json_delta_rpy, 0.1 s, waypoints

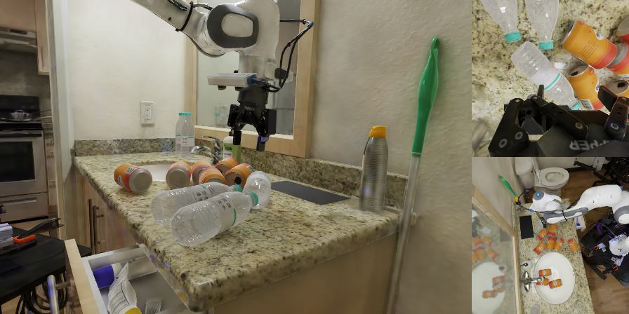R 390 -589 126, 1 9 -100, 46 88 9, 83. Camera -294 -838 211, 92 38 -15, 38 -92 3

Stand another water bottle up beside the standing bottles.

{"arm": {"position": {"x": -110.7, "y": -56.8, "z": -2.0}, "rotation": {"roll": -0.3, "pitch": 9.0, "yaw": 15.3}}}
